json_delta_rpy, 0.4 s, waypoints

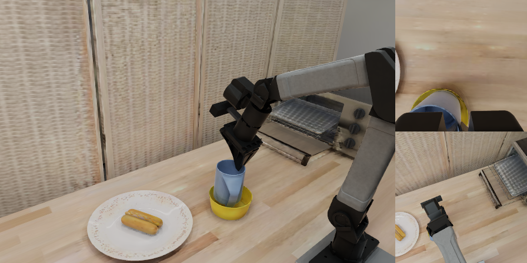R 304 41 117, 43 3 -90, 7 -100 0, 3. Camera -177 596 557, 70 -58 -42, -62 -78 4

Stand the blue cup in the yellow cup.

{"arm": {"position": {"x": -2.5, "y": -0.2, "z": -17.6}, "rotation": {"roll": -0.2, "pitch": 1.4, "yaw": -0.5}, "grip": 0.00}}
